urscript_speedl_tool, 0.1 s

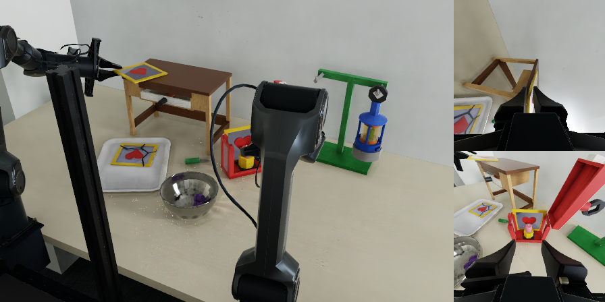R 90 570 902, -30 53 79, 94 1 35, 49. L -319 495 1192, 78 32 54, 25 -95 19, 12. Camera 706, 0 54 84, 100 0 0

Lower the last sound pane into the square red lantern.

speedl(in_tool([0.000, 0.000, 0.000, 0.00, 0.00, 0.00]), a=5) # right
rq_move(127) # right
speedl(in_tool([-0.004, 0.058, -0.010, 0.00, 0.00, 0.00]), a=5) # left
rq_move(223) # left
